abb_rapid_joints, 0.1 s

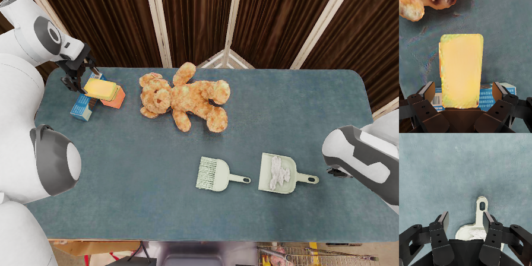R joints -11 4 -10 -141 3 144 28, 448 -423 129, 0 2 -100, -99 12 0, 52. L joints 10 49 13 -68 -21 107 86, 697 440 123, -8 -22 -97, -97 25 2, 85. Camera 228 -1 863, 37 2 -93, 7 -100 0
T_ROB_R: MoveAbsJ [-11.0,3.9,-10.4,-140.7,3.0,144.1,27.9], vmax, fine, tool0;
T_ROB_R: g_MoveTo 51.7;
T_ROB_L: MoveAbsJ [10.1,49.1,12.8,-68.4,-20.7,107.0,86.3], vmax, fine, tool0;
T_ROB_L: g_MoveTo 84.9;

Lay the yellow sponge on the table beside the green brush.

T_ROB_R: g_MoveTo 51.8;
T_ROB_L: MoveAbsJ [10.5,49.3,12.3,-67.7,-22.1,106.7,87.9], vmax, fine, tool0;
T_ROB_L: g_MoveTo 85.0;
